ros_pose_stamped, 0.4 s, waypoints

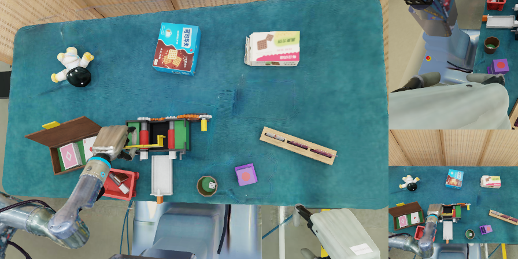R 176 -368 316, -33 59 -73, 94 24 -22, 42, tips -7 94 120, -20 137 140, -25 92 89, -46 87 89, -60 89 72. L 368 70 168, -14 -58 -80, 98 5 -21, 3, tips 20 96 103, 47 115 128, 43 85 81, 56 87 66, 71 88 55. Camera 342 -253 906, 10 19 -98, 1 -98 -19
right_pose: {position: {x: 0.1765, y: -0.3679, z: 0.3156}, orientation: {x: -0.600, y: -0.712, z: -0.131, w: 0.340}}
right_gripper: {position: 0.0417}
right_thumb: {thumb_x: -0.0067, thumb_y: 0.0941, thumb_z: 0.1196}
right_index: {index_x: -0.0197, index_y: 0.1369, index_z: 0.1405}
right_middle: {middle_x: -0.0250, middle_y: 0.0915, middle_z: 0.0892}
right_ring: {ring_x: -0.0457, ring_y: 0.0871, ring_z: 0.0887}
right_little: {little_x: -0.0596, little_y: 0.0888, little_z: 0.0716}
left_pose: {position: {x: 0.3681, y: 0.0704, z: 0.1678}, orientation: {x: 0.631, y: 0.709, z: -0.278, w: 0.149}}
left_gripper: {position: 0.0031}
left_thumb: {thumb_x: 0.0203, thumb_y: 0.0963, thumb_z: 0.1027}
left_index: {index_x: 0.0467, index_y: 0.1153, index_z: 0.1277}
left_middle: {middle_x: 0.0433, middle_y: 0.0852, middle_z: 0.0813}
left_ring: {ring_x: 0.0558, ring_y: 0.0871, ring_z: 0.0661}
left_little: {little_x: 0.0714, little_y: 0.0876, little_z: 0.0554}

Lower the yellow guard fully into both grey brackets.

right_pose: {position: {x: 0.2021, y: -0.4137, z: 0.3086}, orientation: {x: -0.614, y: -0.720, z: -0.198, w: 0.256}}
right_gripper: {position: 0.0332}
right_thumb: {thumb_x: -0.0062, thumb_y: 0.0952, thumb_z: 0.1173}
right_index: {index_x: -0.0198, index_y: 0.1339, index_z: 0.1401}
right_middle: {middle_x: -0.0250, middle_y: 0.0915, middle_z: 0.0891}
left_pose: {position: {x: 0.3160, y: 0.0409, z: 0.1435}, orientation: {x: 0.649, y: 0.685, z: -0.306, w: 0.123}}
left_gripper: {position: 0.0000}
left_index: {index_x: 0.0467, index_y: 0.1152, index_z: 0.1277}
